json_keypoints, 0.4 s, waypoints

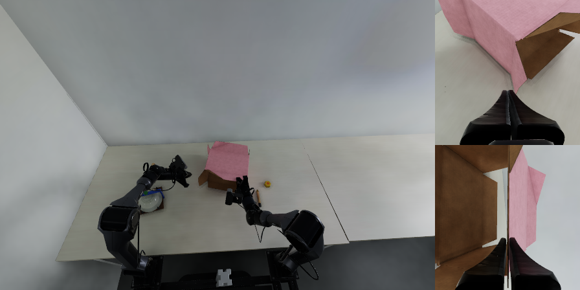R 360 -131 161, 93 16 -33, 34 -8 94, 3. L 404 133 154, 36 -58 -73, -84 -55 3, 0. Camera -76 10 987, 64 -4 -77, -4 -100 2
{"right": {"points": [248.8, -151.2, 200.4, 356.4, -130.6, 150.2, 364.3, -132.3, 171.5]}, "left": {"points": [361.4, 203.4, 242.0, 395.9, 127.8, 154.8, 412.6, 138.8, 154.2]}}

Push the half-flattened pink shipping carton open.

{"right": {"points": [239.5, -121.9, 201.5, 349.6, -111.3, 154.1, 356.1, -113.3, 172.9]}, "left": {"points": [351.8, 203.6, 254.7, 394.4, 137.8, 163.2, 409.6, 150.9, 163.1]}}
